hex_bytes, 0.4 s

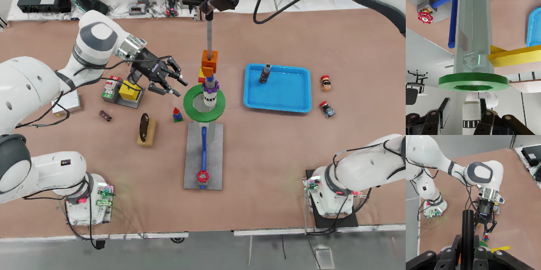R 6 361 423, -58 81 10, 17 0 99, 17. L -86 729 460, 78 47 -42, 47 0 88, 41. Camera 1120, -2 93 37, 100 2 0

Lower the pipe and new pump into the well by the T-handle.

8037FE7FB800800800FFF800800800800800800849
